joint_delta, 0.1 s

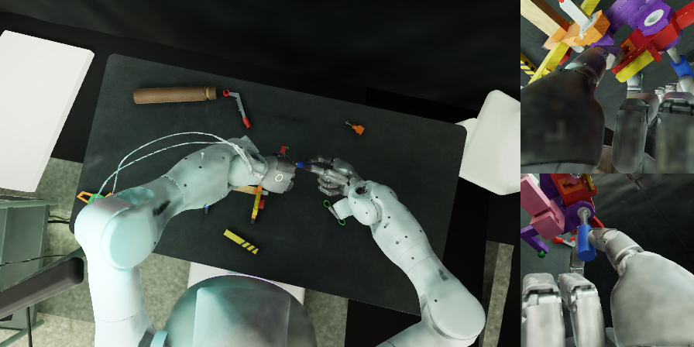R joints 88 -54 -23 88 13 7 -10, 472 -102 145, 1 100 1, -34 -1 94, 13, tips -45 -85 195, -43 -105 196, -27 -79 96, -7 -82 91, 12 -87 82. L joints 124 -10 -54 86 -103 -27 25, 430 -26 158, 22 -4 -97, 2 -100 5, 12, tips -46 84 191, -48 107 193, -26 78 96, -7 82 92, 11 86 82. Camera 381 10 1287, 4 1 -100, 16 -99 0

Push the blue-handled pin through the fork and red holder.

R499506501501502495502487t500500500i500500500r500500500 L500500500500500500500488t500499500i500500500m500500500r500500500
